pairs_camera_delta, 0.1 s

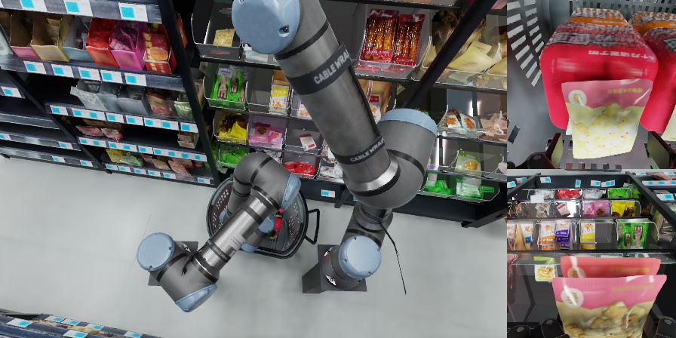R 31 -361 646, 10 -6 99, -99 -14 9, 73. L 84 224 1487, 10 -2 99, -99 -11 9, 88. Camera 1775, -1 -47 -88

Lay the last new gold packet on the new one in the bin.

R: position x=+0 y=+0 z=+0 rotation rx=-0.1 ry=+0.1 rz=+0.0 grip=-1 | L: position x=+0 y=+1 z=+5 rotation rx=-0.1 ry=-0.1 rz=+0.0
